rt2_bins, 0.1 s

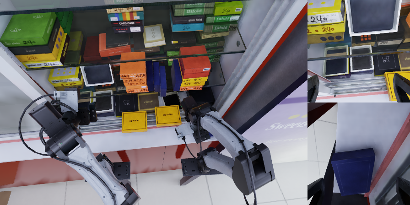R 159 -210 71, 12 -21 -97, 96 28 6, 91. L 194 277 314, 85 1 -53, 0 -100 -2, 97. Camera -147 15 896, 50 -2 -87, -5 -100 -1

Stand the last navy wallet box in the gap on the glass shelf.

0 128 128 127 127 129 128 16 128 128 128 128 128 128 0
